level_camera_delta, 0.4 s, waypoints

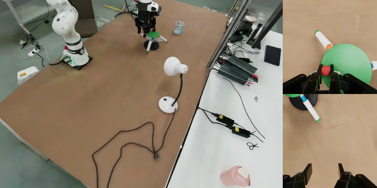R 44 599 975, -1 100 0, 66 0 -75, 57. L 167 736 1284, 37 92 -15, -35 -1 -94, 18. Camera 882, 5 81 59, 100 -7 0

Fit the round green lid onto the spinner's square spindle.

R500500500500500500499 L455502487501500500482
